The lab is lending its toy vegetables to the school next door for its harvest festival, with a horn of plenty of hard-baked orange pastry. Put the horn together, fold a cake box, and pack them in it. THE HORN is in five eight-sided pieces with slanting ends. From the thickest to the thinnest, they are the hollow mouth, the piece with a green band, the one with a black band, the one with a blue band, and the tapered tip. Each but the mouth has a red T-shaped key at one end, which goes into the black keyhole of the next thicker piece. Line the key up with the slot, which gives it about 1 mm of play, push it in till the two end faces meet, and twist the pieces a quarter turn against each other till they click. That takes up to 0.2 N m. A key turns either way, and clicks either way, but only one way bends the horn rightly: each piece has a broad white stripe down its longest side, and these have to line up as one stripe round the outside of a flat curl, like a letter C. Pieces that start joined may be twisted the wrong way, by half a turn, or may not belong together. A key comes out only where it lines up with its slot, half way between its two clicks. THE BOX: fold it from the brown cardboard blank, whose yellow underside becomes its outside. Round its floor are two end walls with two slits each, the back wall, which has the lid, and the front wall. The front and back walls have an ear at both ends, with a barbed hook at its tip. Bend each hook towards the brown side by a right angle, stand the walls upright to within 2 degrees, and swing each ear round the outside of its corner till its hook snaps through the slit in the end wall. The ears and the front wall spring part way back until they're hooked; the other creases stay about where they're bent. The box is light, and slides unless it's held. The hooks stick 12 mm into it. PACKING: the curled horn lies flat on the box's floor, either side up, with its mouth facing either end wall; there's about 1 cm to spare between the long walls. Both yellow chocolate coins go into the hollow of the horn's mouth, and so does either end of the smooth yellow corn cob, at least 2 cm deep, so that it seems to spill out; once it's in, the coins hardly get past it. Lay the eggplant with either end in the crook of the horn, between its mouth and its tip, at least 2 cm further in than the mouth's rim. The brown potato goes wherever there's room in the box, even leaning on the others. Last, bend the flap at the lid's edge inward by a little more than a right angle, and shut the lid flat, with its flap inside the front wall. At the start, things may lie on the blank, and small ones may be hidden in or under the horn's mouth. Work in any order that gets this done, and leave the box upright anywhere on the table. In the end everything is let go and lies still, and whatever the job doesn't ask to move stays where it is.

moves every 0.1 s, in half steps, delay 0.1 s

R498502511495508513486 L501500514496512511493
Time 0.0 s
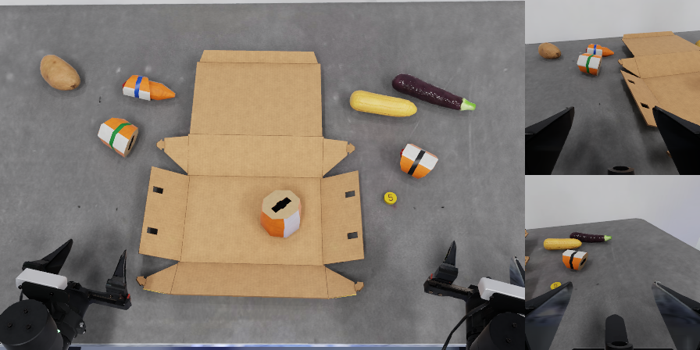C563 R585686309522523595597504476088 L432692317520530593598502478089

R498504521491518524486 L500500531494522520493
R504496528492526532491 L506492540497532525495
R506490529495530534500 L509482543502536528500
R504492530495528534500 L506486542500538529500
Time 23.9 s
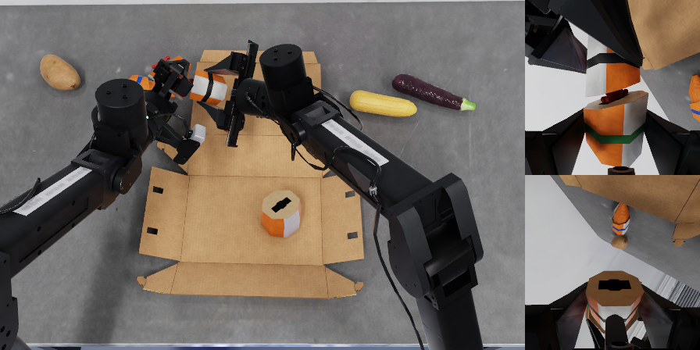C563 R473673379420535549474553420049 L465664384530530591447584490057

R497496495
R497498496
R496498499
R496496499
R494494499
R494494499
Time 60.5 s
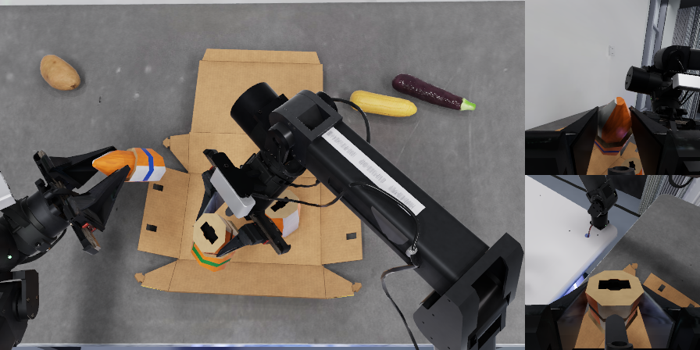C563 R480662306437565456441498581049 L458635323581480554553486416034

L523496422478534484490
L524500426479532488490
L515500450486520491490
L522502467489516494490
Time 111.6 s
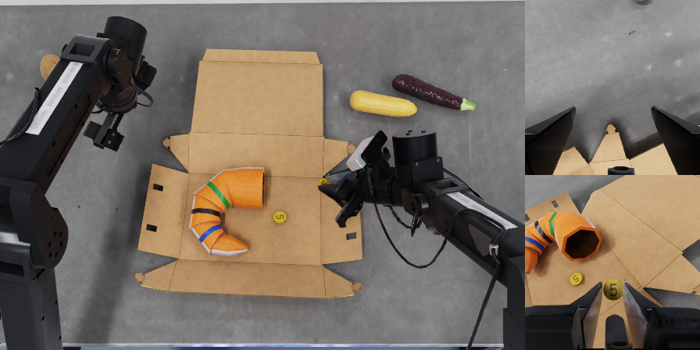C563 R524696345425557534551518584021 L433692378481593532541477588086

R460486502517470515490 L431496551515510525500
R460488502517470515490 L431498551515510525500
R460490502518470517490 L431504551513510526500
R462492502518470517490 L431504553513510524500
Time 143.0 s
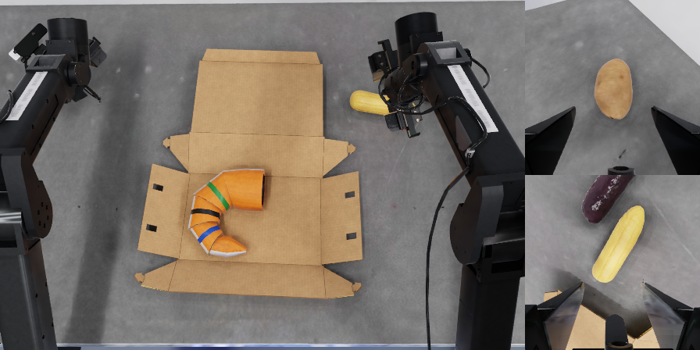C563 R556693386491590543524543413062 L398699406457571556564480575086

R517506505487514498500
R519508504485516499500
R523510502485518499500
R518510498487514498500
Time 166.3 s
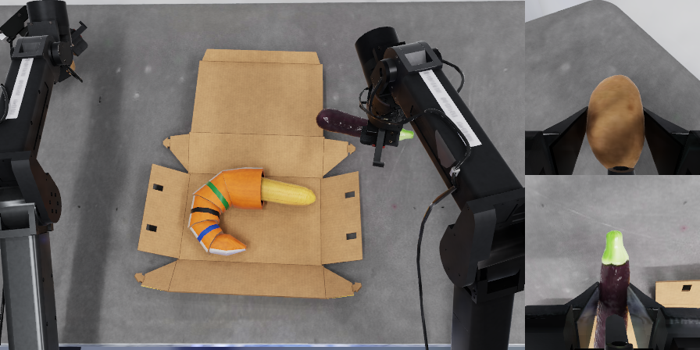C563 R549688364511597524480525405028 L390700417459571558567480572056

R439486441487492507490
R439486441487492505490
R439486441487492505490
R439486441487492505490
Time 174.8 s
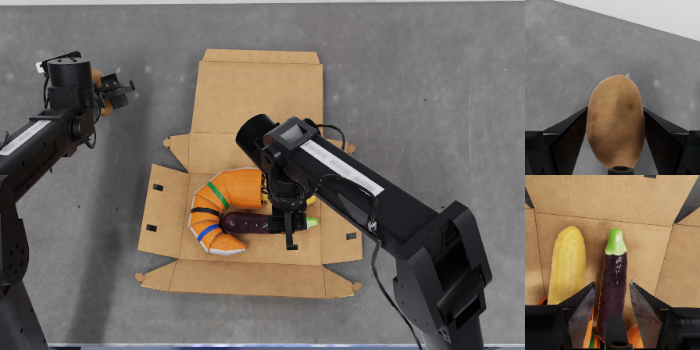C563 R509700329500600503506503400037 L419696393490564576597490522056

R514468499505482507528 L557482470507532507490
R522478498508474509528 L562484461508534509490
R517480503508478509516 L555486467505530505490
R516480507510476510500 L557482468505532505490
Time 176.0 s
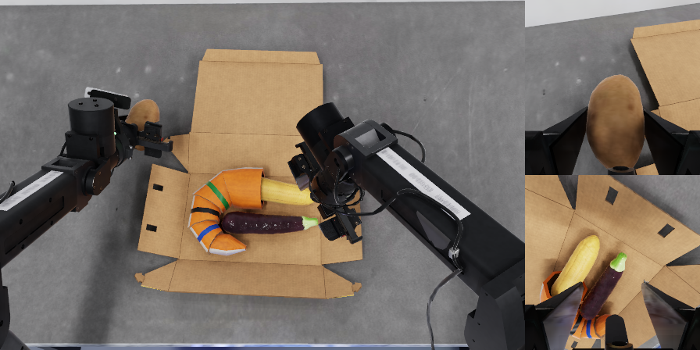C563 R521691329479597513546522414064 L447691374523560577595502469056

R516482509515472511500 L555488460505532505490
R518484507515468513500 L560488455505536507490
R516484507513474512500 L555488460505532505490
R516488507513472512500 L555488458505532505490
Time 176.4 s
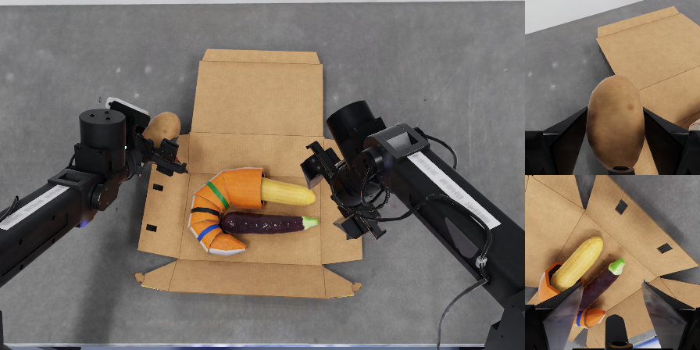C563 R525689330471595515556529423064 L455690368533560573589506455056

R515490505515468513500 L560490451503534505490
R513492505515474511500 L555490458503532504490
R516494507515472511500 L555490456503532505490
R518496507517468513500 L559490449505536507490
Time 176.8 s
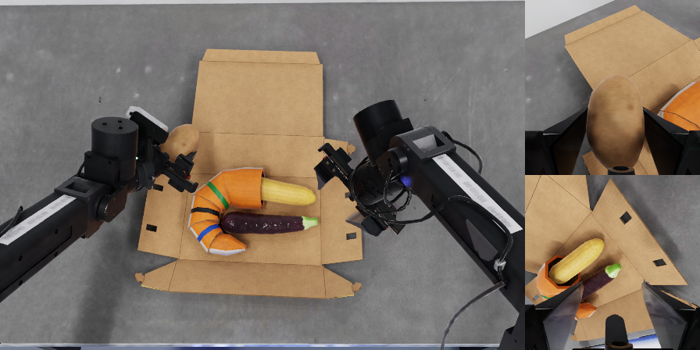C563 R529689330463592515566537434064 L464689361543560568580510441056

R516496507515472511500 L554490455505532505490
R514496507515470513500 L553490457503532504490
R516498509517468515500 L558490452503536505490
R516498507515474511500 L552490455503532504490
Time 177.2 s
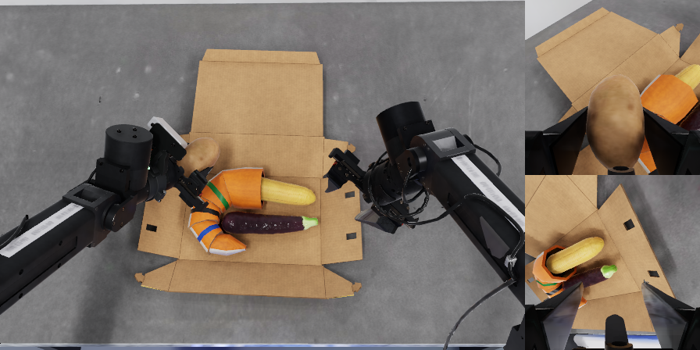C563 R534690331453587513573547451064 L475688353552562559565515426056

R516500507515472511500 L554488455505532503490
R518500507517466515500 L560488451505536505490
R515502503513472512500 L553488457505532503490
R515502501513472512500 L552490455505532503490
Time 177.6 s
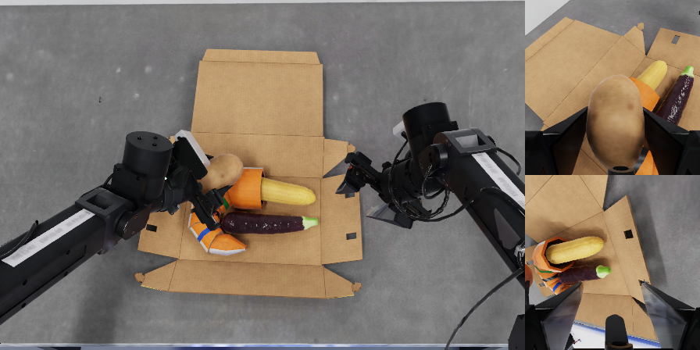C563 R538691332445583511577555466064 L484687346560563550550519416056

R517504503515468513500 L557496450505534505490
R515502505513472512500 L552496455503532504490
R515500503513470514500 L550502455503532504490
R517500503515468515500 L555506450503536505490
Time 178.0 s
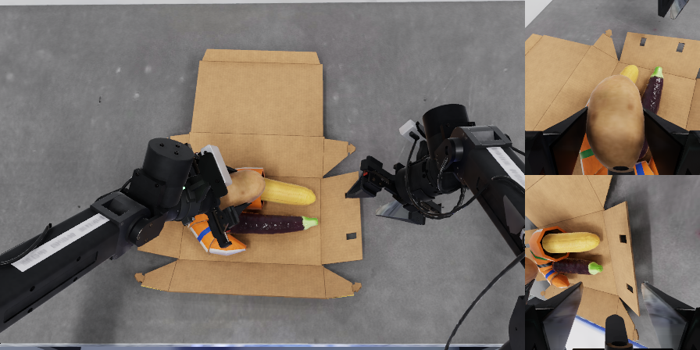C563 R541692332439579506577561483064 L493688339564565541535523409056

R517500503513474514500 L552504453503532504490
R504496501508484509500 L550504453503532504490
R494494501505492505500 L548504456503530504490
R495494503503496504500 L550504453502530502490
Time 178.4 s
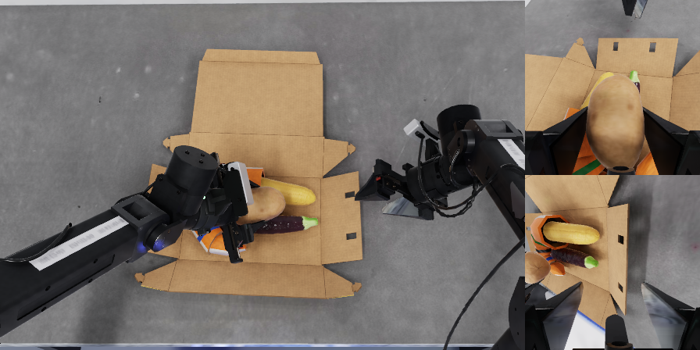C563 R544693332435576503576565493064 L501690332567567531519525405056

R495494503 L532500467502522500490
R495496503 L525498473500518500490
R496496503 L525498475500518500490
L527500472500518500490
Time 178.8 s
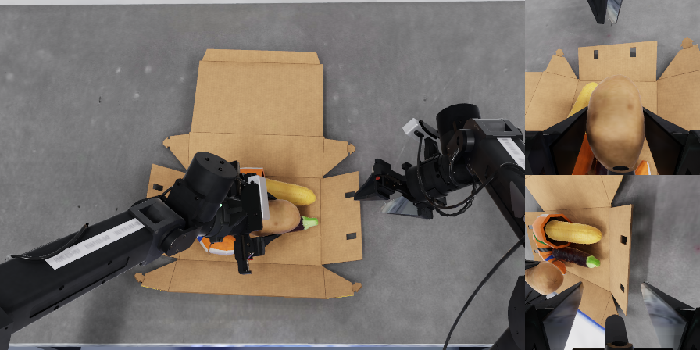C563 R544692332434575503575566495064 L507692327568569524507527404056

L523498473500516498490
L520496478500514498490
L520496478500514498490
L518496478500514498490
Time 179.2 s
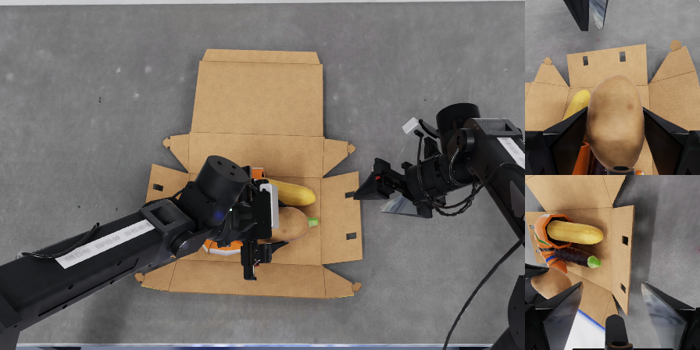C563 R543692332434575503575566495064 L510693325569570521501527404056

L518496478500514498490
L516496480500512498490
L513496483498510498490
L507494486497508496490
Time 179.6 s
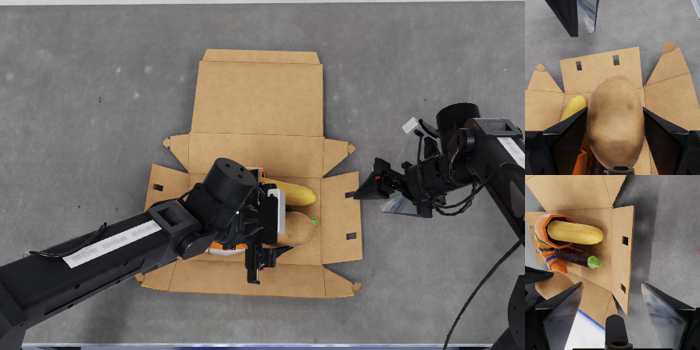C563 R543692332434575503575566495064 L512693323569570518497528404056

L506494489499506496490
L506494489499506496490
L506494489499506496490
L506494489499506496490
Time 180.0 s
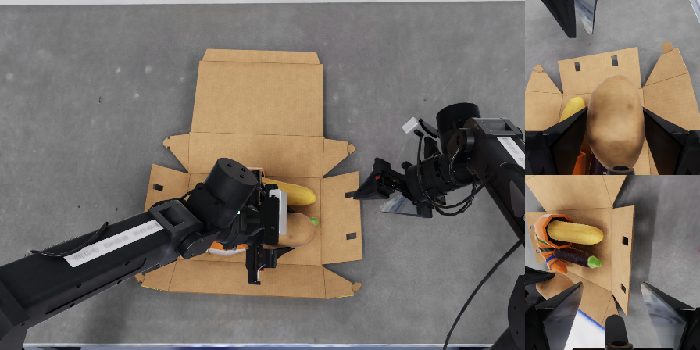C563 R543692332434575503575566495064 L512693323569570517496528404056

L504494491499504496490
L503496495
L502498498
hold
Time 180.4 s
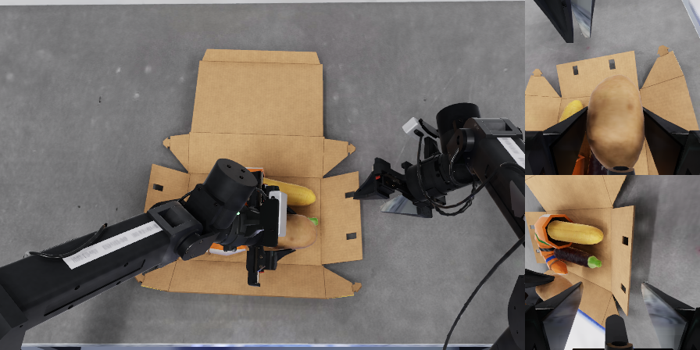C563 R543692332434575503575566495064 L513692322570569516495528404056

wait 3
L502522500
L502540502
L502544502
L503536504
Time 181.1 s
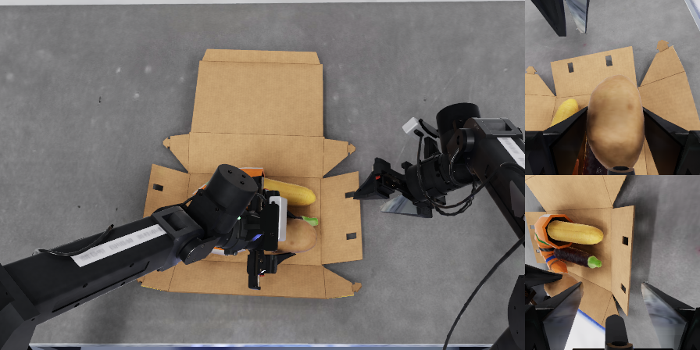C563 R543692332434575503575566495064 L513697321570569516495527404056

L503526504
L501524504
L500522502
L500520502
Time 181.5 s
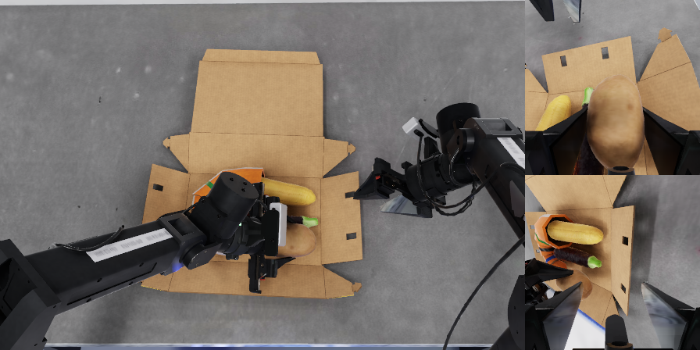C563 R543692332434575503575566495064 L513703321571569516495527404056

L500518502
L500516502
L500518502
L500514502
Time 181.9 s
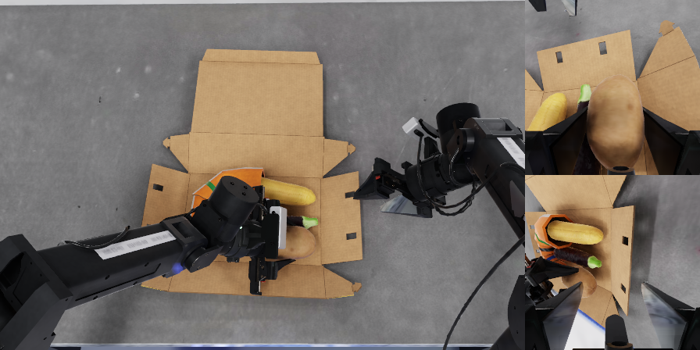C563 R543692332434575503575566495064 L513706322571569516495528404056

L498508502
hold
hold
hold
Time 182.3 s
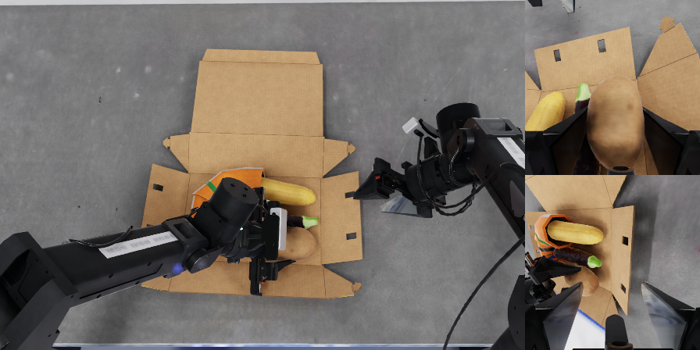C563 R543692332434575503575566495064 L513706322571569516495528404056

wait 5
L500500500500500500514
L500500500500500500512
L500500500500500500510
hold
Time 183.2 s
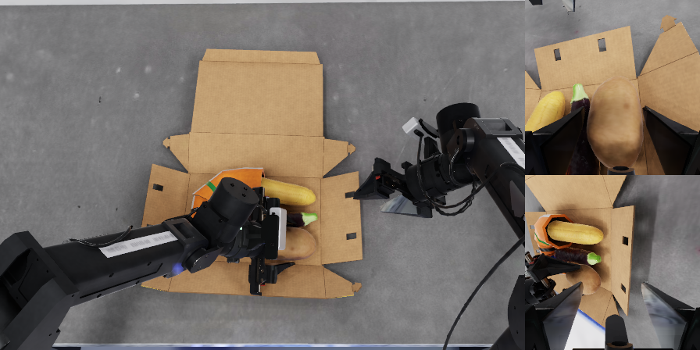C563 R543692332434575503575566495064 L513706322571569516495528404066

hold
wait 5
L495470497
L489438498
L484424501496496499500
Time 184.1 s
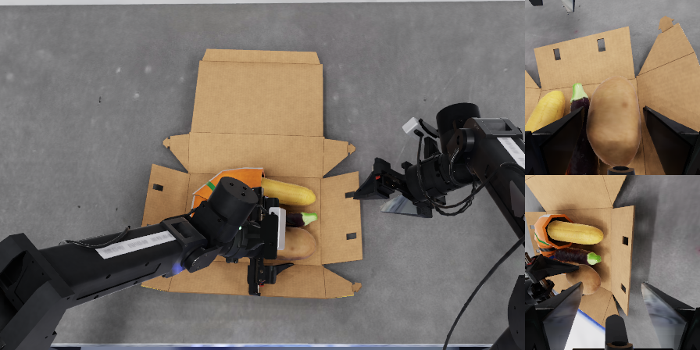C563 R543692332434575503575566495064 L512702321570569516495527404067

L478434502492494500500
L464460503480486502500
L458472504474480501500
L453482509469474500500
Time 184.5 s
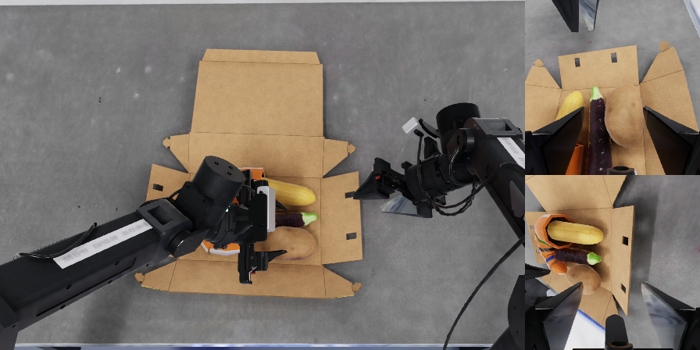C563 R543692332434575503575566495064 L508692323570570516500522402067

L451486510467472500500
L449486512467472500500
L449486510467472498500
L449486510467472498500
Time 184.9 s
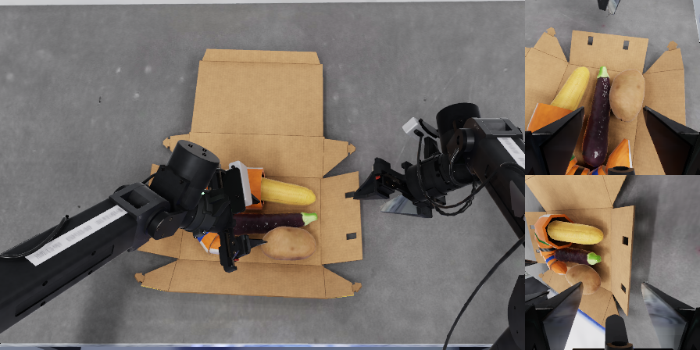C563 R543692332434575503575566495064 L497690326567573514520501402067

L451488510467470498500
L451486510467470498500
L451486510467472498500
L449486510467472498500
